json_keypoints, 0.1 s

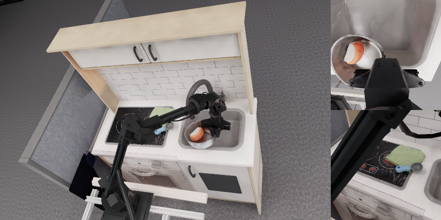R 293 -275 44, -23 11 -97, 0 -99 -11, 5. Camera -183 -507 896, 51 41 -76, 25 -91 -32
{"arm": {"points": [320.0, -288.0, 160.0, 292.7, -262.6, 45.3, 292.8, -287.7, 42.5]}}

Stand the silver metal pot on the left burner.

{"arm": {"points": [287.5, -276.3, 178.4, 263.4, -254.4, 62.5, 265.1, -274.2, 60.1]}}
